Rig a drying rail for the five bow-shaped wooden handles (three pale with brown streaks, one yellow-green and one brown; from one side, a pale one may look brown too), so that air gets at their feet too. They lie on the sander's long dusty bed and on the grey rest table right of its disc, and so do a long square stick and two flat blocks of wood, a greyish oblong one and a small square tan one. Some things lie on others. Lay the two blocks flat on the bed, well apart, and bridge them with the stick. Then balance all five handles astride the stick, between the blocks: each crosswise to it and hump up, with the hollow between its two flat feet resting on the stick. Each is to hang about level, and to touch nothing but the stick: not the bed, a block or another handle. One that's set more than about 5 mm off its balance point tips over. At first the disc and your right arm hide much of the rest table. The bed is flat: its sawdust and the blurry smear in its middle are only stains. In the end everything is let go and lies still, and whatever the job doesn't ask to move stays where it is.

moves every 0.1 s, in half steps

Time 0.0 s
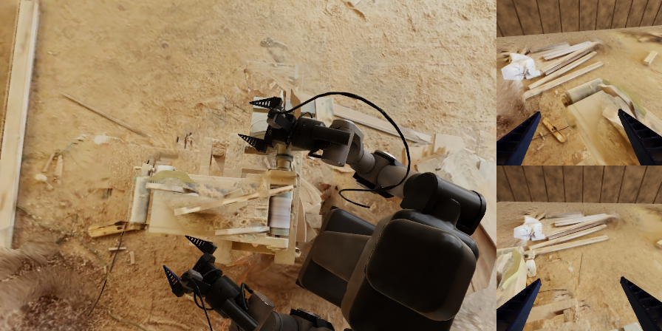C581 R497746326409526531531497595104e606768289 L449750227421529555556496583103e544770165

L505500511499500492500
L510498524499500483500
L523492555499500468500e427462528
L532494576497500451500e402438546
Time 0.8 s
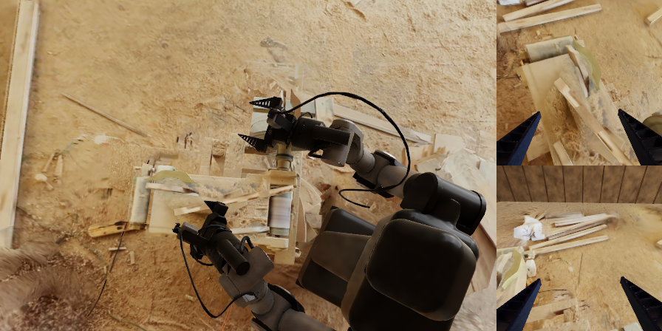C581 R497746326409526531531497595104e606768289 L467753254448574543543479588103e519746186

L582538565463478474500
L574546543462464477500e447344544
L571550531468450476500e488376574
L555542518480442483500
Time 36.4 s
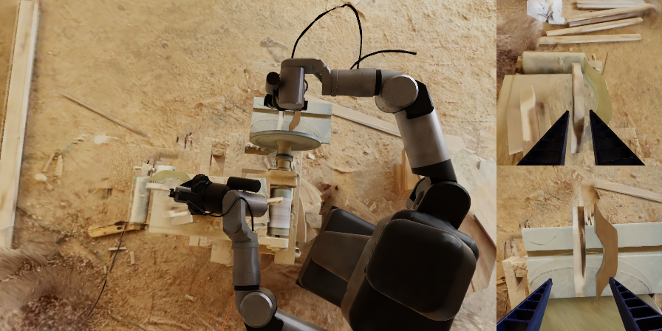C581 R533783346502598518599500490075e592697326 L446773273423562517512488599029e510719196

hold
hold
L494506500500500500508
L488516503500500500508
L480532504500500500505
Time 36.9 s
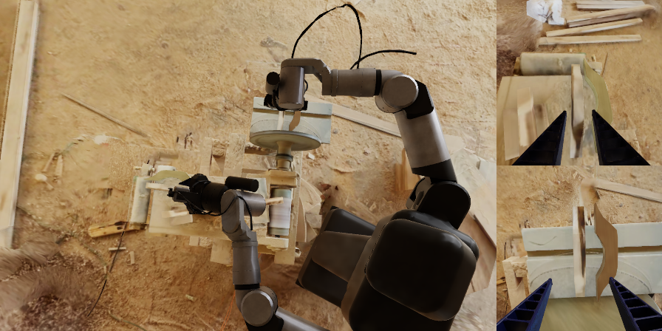C581 R533783346502598518599500490075e592697326 L444775274423561518512487598036e511720197

L476542504
L474542500
L475538502
L482528499
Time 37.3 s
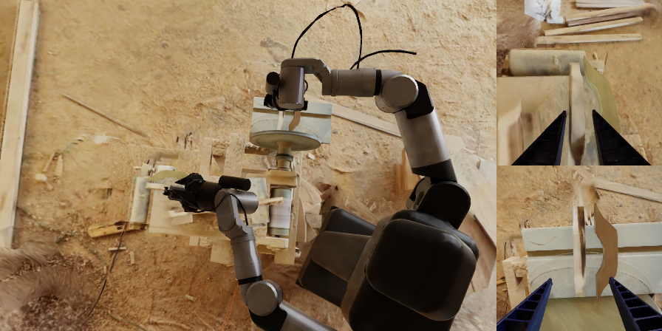C581 R533783346502598518599500490075e592697326 L440782275423561518512487598036e514723201

L488518496
L495508498
L499504498
hold
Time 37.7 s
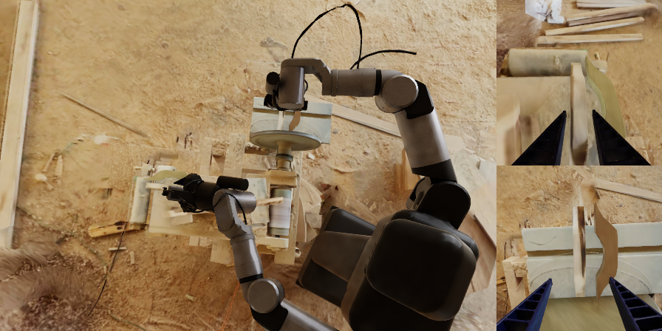C581 R533783346502598518599500490075e592697326 L438784275423561517512487598036e514724202

hold
L499502498499500498463
L499502498499500498463
L500500500500500500479
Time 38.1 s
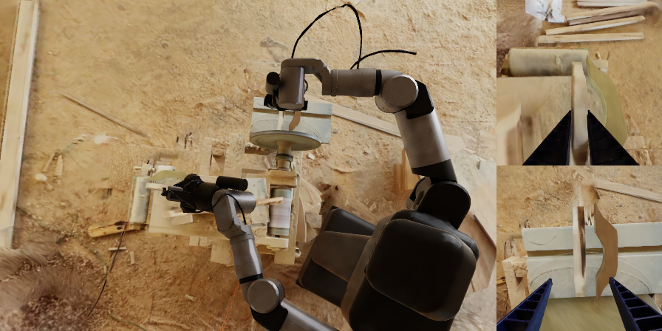C581 R533783346502598518599500490075e592697326 L438784275423562517512488599021e514724202

L501500502500500500479
L501500502500500500479
L503498501
L503496501
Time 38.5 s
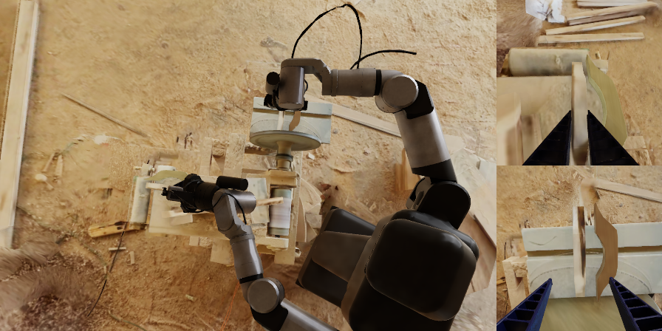C581 R533783346502598518599500490075e592697326 L438784275423562517512488599021e514723202

L501480502
L498464501
L506448500501508502490
L516442497499516503490
